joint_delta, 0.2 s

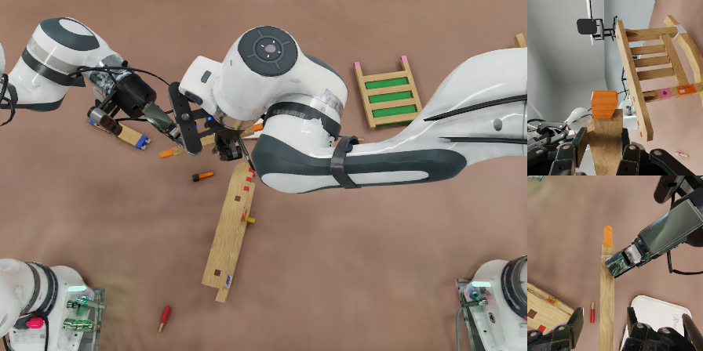R joints 51 12 16 -107 -6 140 -39, 277 117 298, 14 32 -94, 92 31 24, 48. L joints -40 10 23 -133 -66 82 -115, 278 181 268, -65 -73 -20, 23 6 -97, 36. Camera -82 7 1034, 35 2 -94, -1 -100 -2

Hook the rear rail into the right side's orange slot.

R507507492488483525527501 L500500500500500500500464
